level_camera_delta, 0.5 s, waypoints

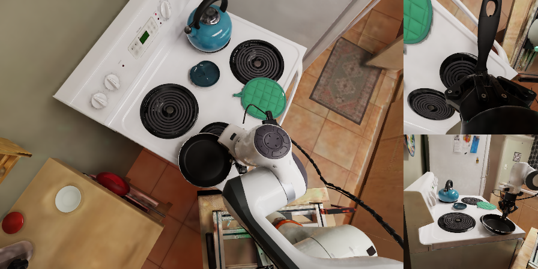R 130 691 79, -2 100 3, 13 3 -99, 19. Camera 749, 1 97 22, 100 -1 0

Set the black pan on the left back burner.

R499480499500500500481
